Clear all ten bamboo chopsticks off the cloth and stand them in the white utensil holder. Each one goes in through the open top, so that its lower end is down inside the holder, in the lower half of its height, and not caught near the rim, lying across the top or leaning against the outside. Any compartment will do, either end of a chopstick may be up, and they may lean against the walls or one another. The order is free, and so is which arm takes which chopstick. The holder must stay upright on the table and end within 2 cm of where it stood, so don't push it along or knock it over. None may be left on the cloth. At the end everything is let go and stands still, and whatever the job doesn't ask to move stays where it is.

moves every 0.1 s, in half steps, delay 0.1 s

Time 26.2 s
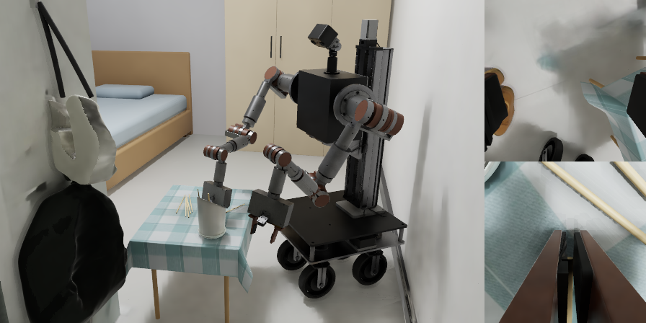C520 R467728688483597483429500570004e509659773 L518695585477597491417485553072e575676630

R499400515483496513497
R498386510475494516497e482532562
R498376506469494521497e481530563
R497376501465492526497
R498374495461492526497
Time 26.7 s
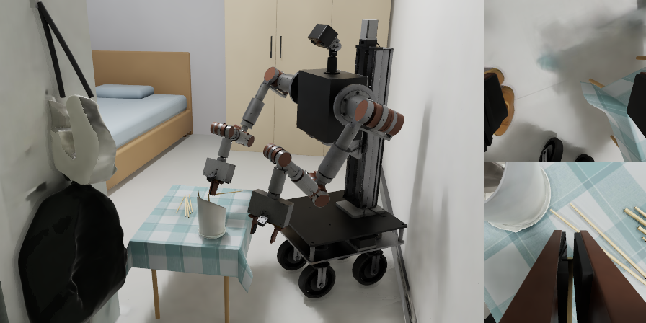C520 R467694690468585458425505566004e506667788 L518695585477597491417485553072e575676630

R496376492458492527497
R496376488457492529497
R496380482457492529497
R494378476456492529497
R492382469457492529497
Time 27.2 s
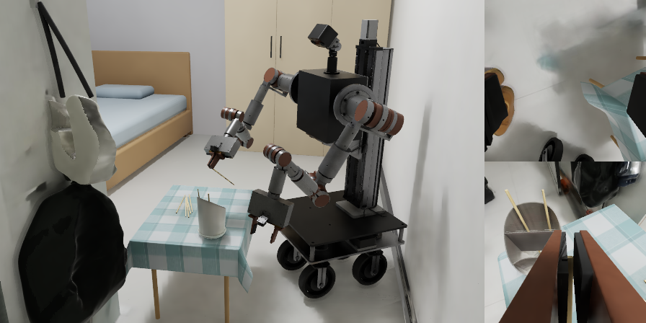C520 R466660685454549426418509556004e506672798 L518695585477597491417485553072e575676630

R491382461457492529497
R489390447460492528497
R485396435463492527497
R479414416466492524497
R477430400469492521497
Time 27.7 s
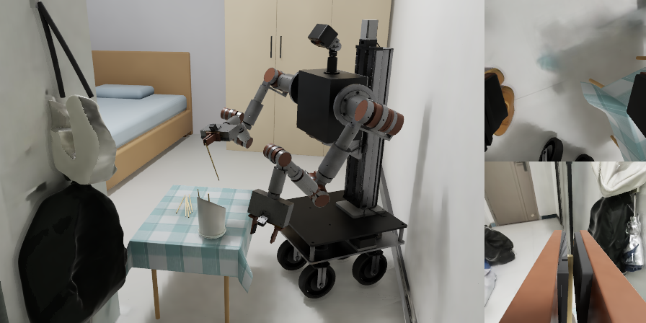C520 R462633671453509412413507548004e505671798 L518695585477597491417485553072e575676630

R480464403477494517497e504474442
R480490414483498513497e508474443
R483504434489498507497
R489508454494498504497
R496502477
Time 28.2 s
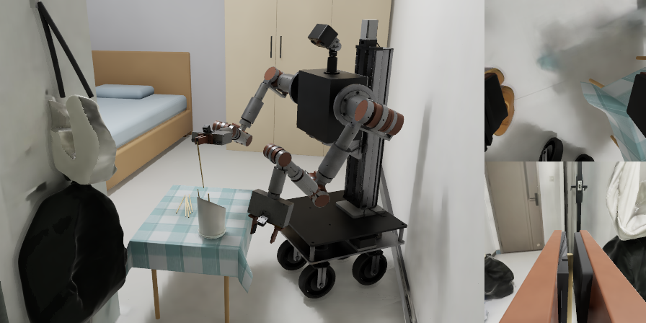C520 R456626649456486411410504544004e504665786 L518695585477597491417485553072e575676630

R499500496
hold
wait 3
R502516501
R503532503
R504562506
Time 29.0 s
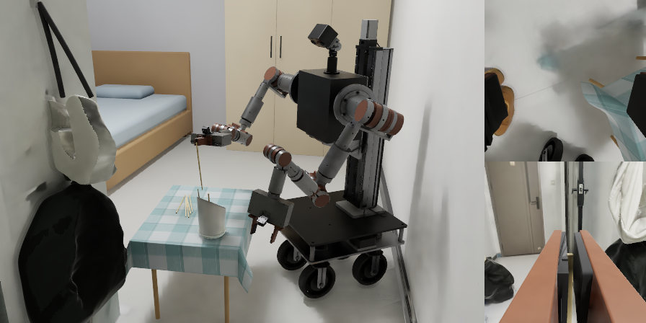C520 R457628648457486411410504543004e505665785 L518695585477597491417485553072e575676630

R504582506
R506600506
R508604507
R510606508
R510602508
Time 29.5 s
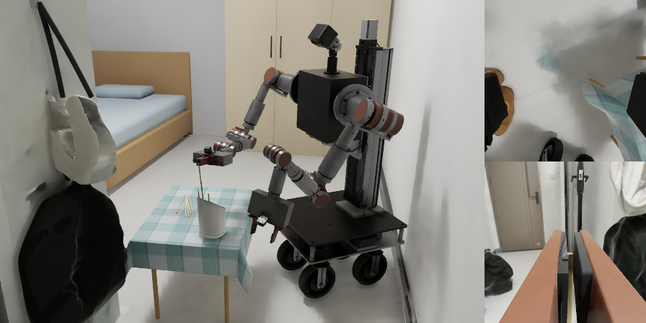C520 R458653650456485411410504544004e511671789 L518695585477597491417485553072e575676630

R506588506
R507578505
R505554504
R504534501
R502518501503500499514
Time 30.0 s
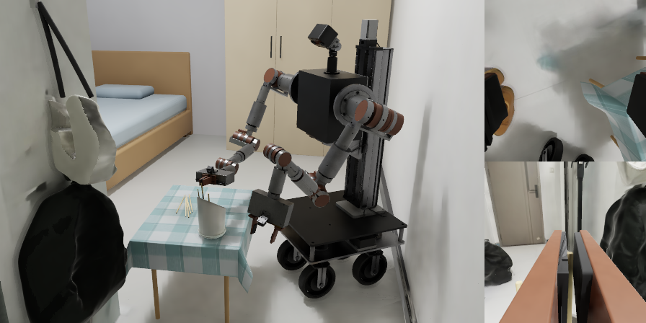C520 R460671651456486411410504544004e515673791 L518695585477597491417485553072e575676630

R502508501503500499509
hold
hold
hold
hold
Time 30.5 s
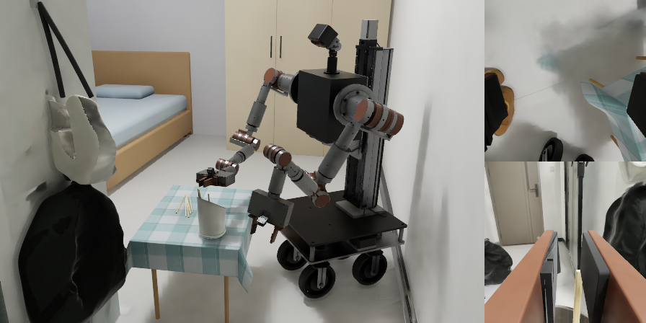C520 R460671651456487411410504544013e517674791 L518695585477597491417485553072e575676630

R507492517
R515484535
R521482571498512489500
R523480600496524477500
R516502614492540457500
R506520617488552445500
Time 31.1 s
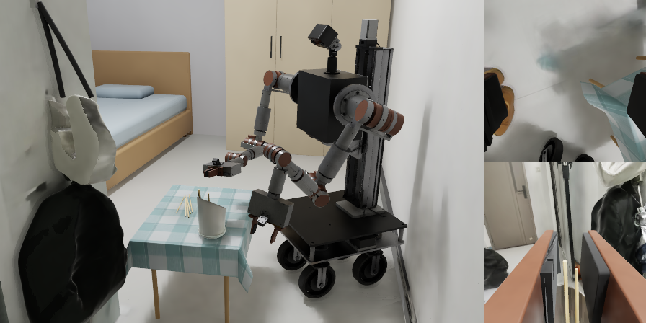C520 R464666668444491418418516554013e533682799 L518695585477597491417485553072e575676630

R498540612487562436500
R490550603489566432500
R475554616489580426507e506482470
R460556641484598415507e457486461
R448550654483614413507e416482440
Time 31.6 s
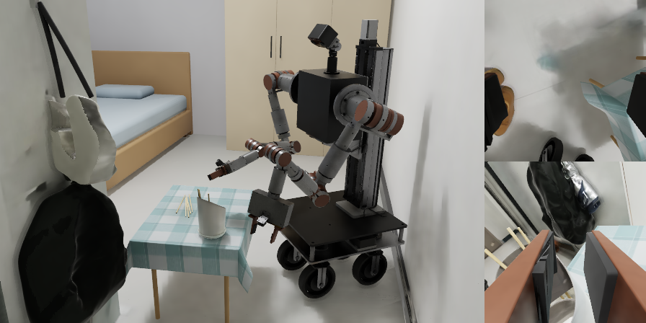C520 R464682690419532451472552581020e563677786 L518695585477597491417485553072e575676630

R456544639481612417505e388470423
R466556611484600422506e378460420
R470556576485582429505e384448422
R469560555487566436500
R473572552488564438500
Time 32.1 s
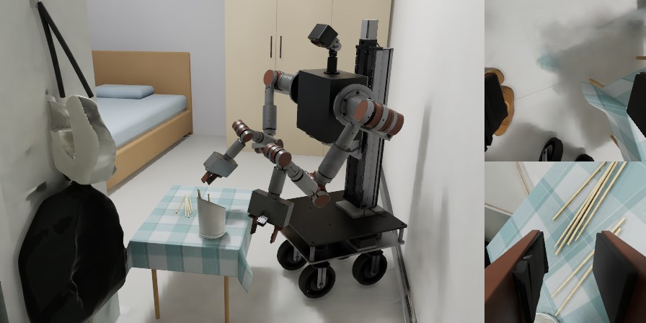C520 R456700716445583507572543554029e539668771 L518695585477597491417485553072e575676630

R477582547488562440500e400450466
R476588542489558443500e384456490
R476586536491546454500
R480578525493534466500
R491562514497520480500
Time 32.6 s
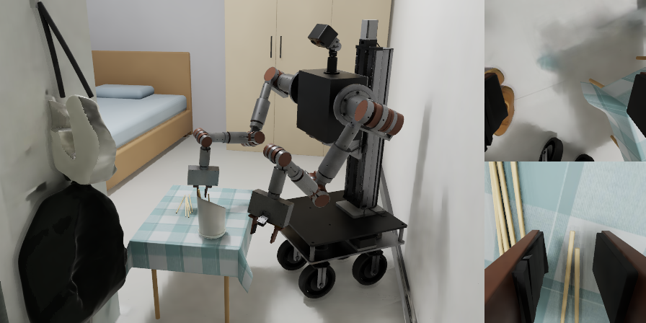C520 R452724726496599513600503509029e517657765 L518695585477597491417485553072e575676630

R494542506498508493500e461502526
R499522502e477508523
R495506509
hold
hold
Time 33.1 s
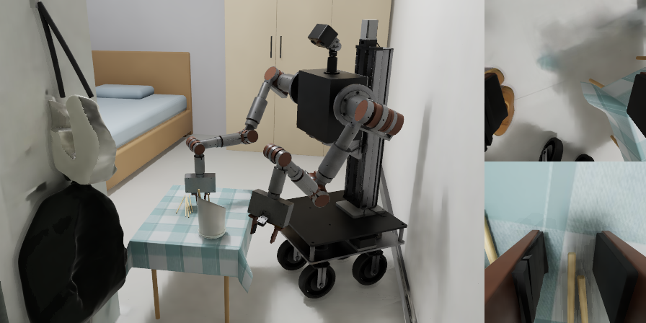C520 R451729727499599513600500505029e511656768 L518695585477597491417485553072e575676630

hold
R501500498502498501491
R501502498502498501491
hold
R502502501e484504514
R502504501e481504518
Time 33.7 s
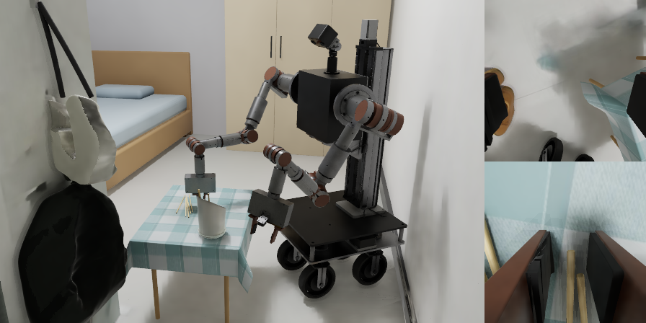C520 R451729726499599513600500506021e510656768 L518695585477597491417485553072e575676630

R497504503
R498504499
R500504500
R500504500
R500506500e484500514
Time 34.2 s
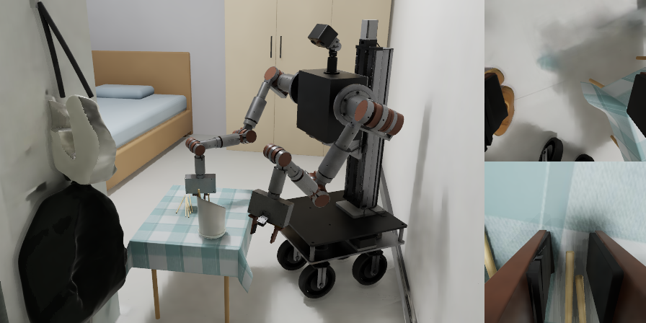C520 R451730727499599513600500506021e508657770 L518695585477597491417485553072e575676630

R500506500e482500515
R499504504
R500500500
hold
hold
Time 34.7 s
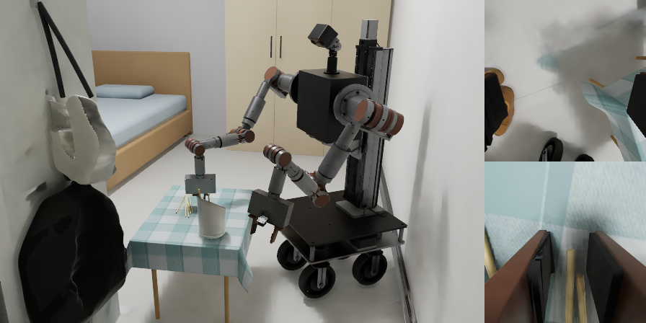C520 R451730727499599513600500506021e506657772 L518695585477597491417485553072e575676630

hold
R500500500500500500479
R500500500500500500479
R500502500500500500493
R500502500500500500494
R500502500500500500494
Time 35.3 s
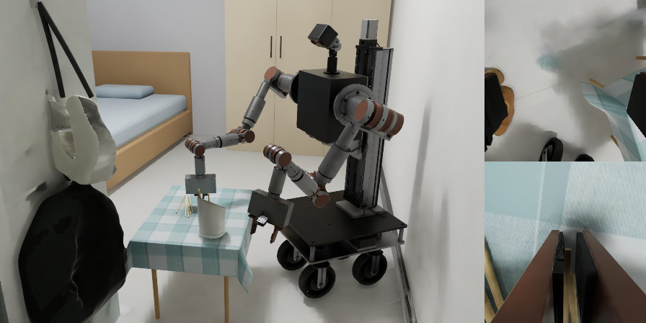C520 R451730726500599513600499506006e507657772 L518695585477597491417485553072e575676630

hold
hold
hold
R494480504501498503494
R488460510502496505495
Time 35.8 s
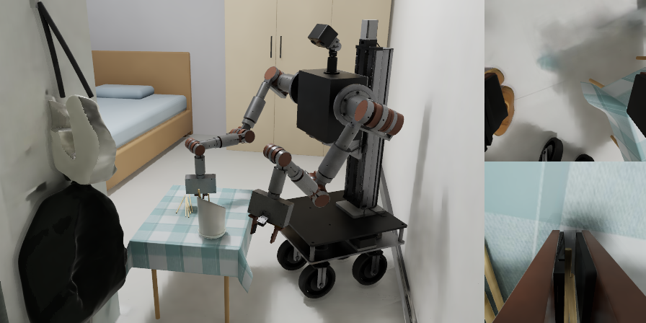C520 R451729727500599512600500505006e507658773 L518695585477597491417485553072e575676630

R483424513506486513495
R478396513507476522495
R480384501508466531495e490512526
R483374494510460536494e482506525
R487372483513456541494
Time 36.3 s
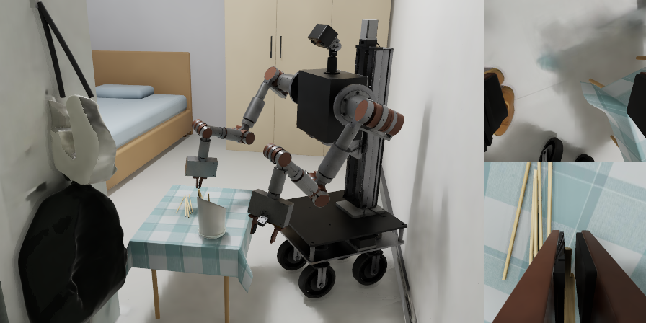C520 R447705729478596516595517527006e506660776 L518695585477597491417485553072e575676630

R491374471513454545494
R498380459515450548494
R502382454515448548494
R506386443514446550494
R508390437515446552494
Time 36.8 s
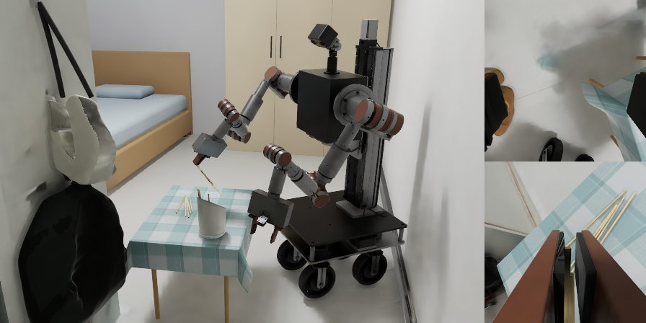C520 R447672719435576506558545568006e501659780 L518695585477597491417485553072e575676630

R513398430516446550494
R515400423516446550494
R517408417516446550494
R519412411515446552494
R524422404516448550494
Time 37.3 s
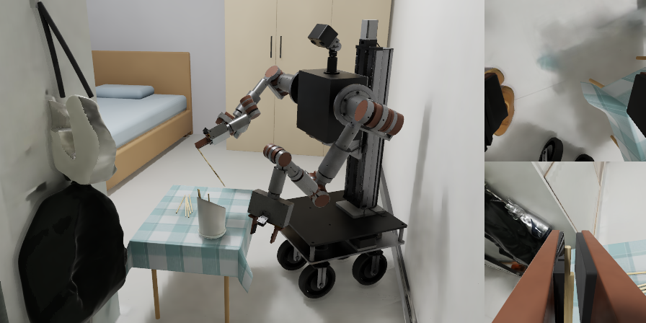C520 R451645698412538472492546589006e492653783 L518695585477597491417485553072e575676630

R526428399515448548494
R524438392513450547494
R526448388513454545494
R527464384513458541494
R525472377512460538494e494470476
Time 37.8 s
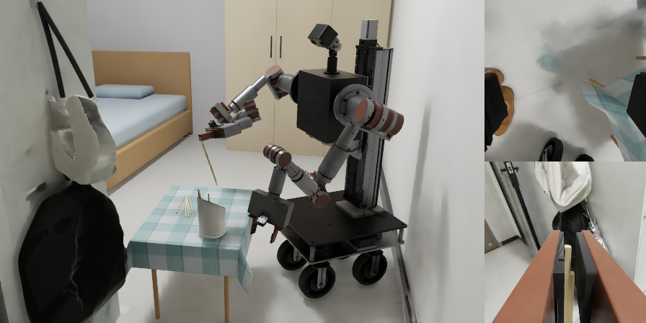C520 R459628669425507435437519575006e484644785 L518695585477597491417485553072e575676630

R520490392511472529494e509482469
R516504404507478522494
R513508428503484514494
R508508454504492508494
R504504476
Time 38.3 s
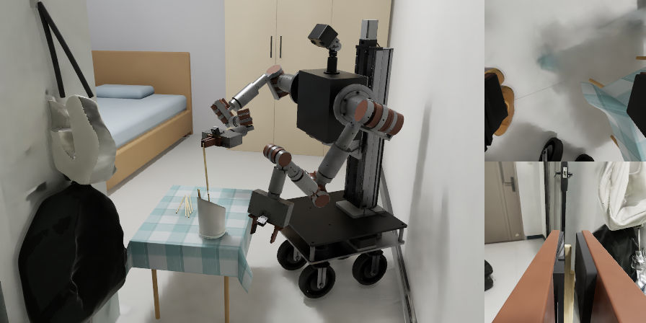C520 R464628643442497419419498558006e484638778 L518695585477597491417485553072e575676630

R500500494
hold
hold
R497516503
R495532507497500501494
R497560508
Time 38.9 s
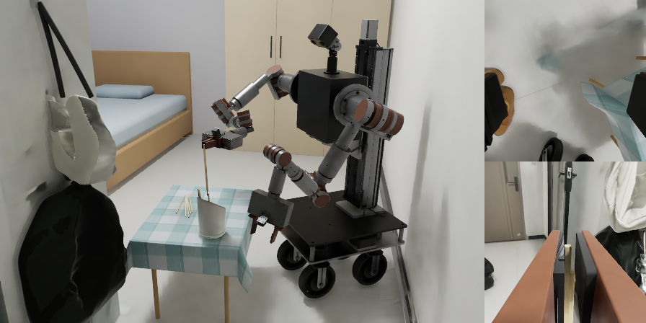C520 R464629643442496418418497558006e486639778 L518695585477597491417485553072e575676630

R499584508
R502598511
R502600511
R503602510e546560514
R505602510e551558512
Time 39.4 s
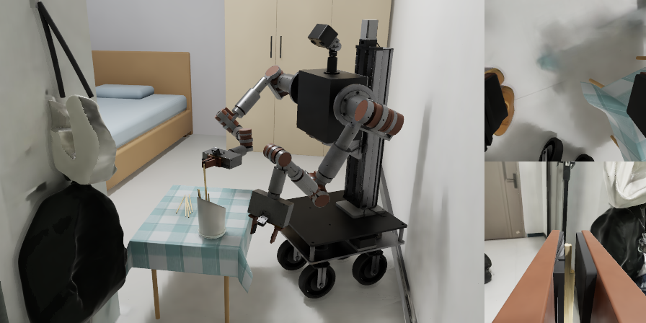C520 R464651645442495418418497558006e492651782 L518695585477597491417485553072e575676630

R505592510
R504578506
R502554505
R503536503
R502518501500500500514
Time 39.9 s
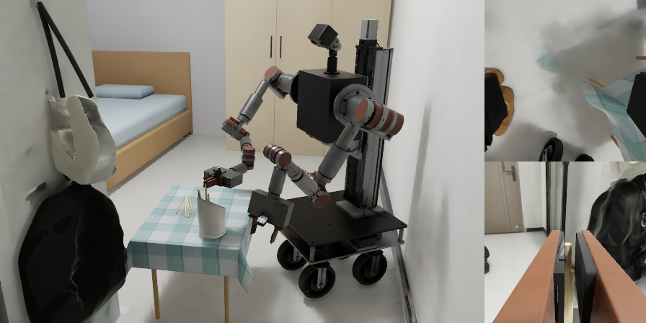C520 R464671647442496419419498558006e501660783 L518695585477597491417485553072e575676630

R502510501500500500507
R500504500
hold
hold
hold
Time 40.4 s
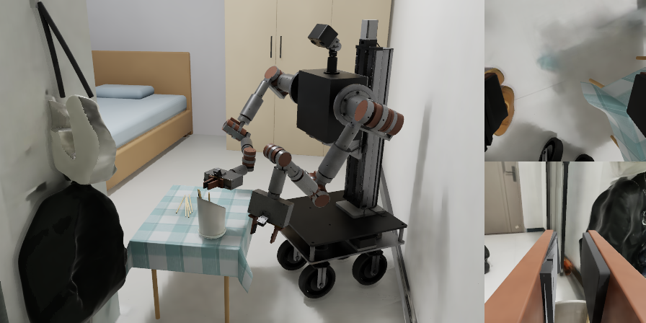C520 R465672647442496419419498558013e502661784 L518695585477597491417485553072e575676630

hold
R510492519
R519482535
R521480571499508491500
R521478606497518484500
R506498624493530472500
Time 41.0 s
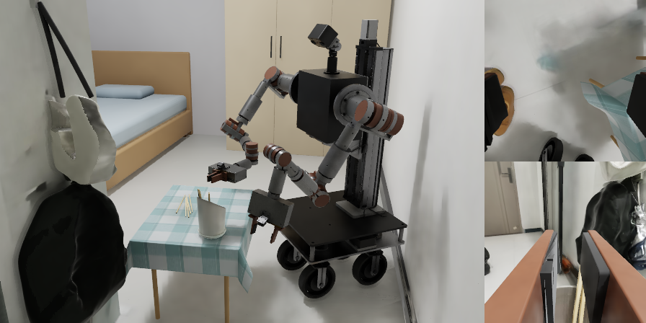C520 R469667662436498423423503563013e501666793 L518695585477597491417485553072e575676630

R493512630491540461500
R480524627489546454500
R473532622489550449500e571544515
R468538612487554448505e574536495
R464546610486558444505
